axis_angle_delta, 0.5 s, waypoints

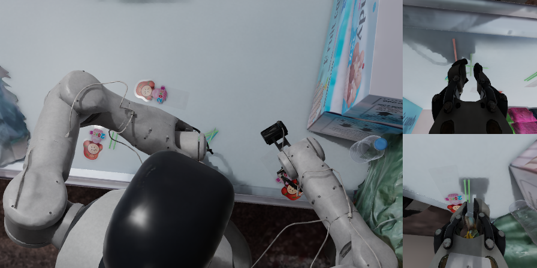R 381 -234 53, 10 -6 -99, 82 -56 12, 14. L 267 61 36, 0 0 -100, -41 91 0, 14. Camera 111 -56 1737, 14 6 -99, 41 -91 0

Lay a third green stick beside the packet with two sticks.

right position: 0.0 0.0 0.0; rotation: -0.17 -0.01 0.99 0.1
left position: 0.0 0.0 -0.7; rotation: 0.15 -0.37 -0.92 0.6; gripper: 1.4
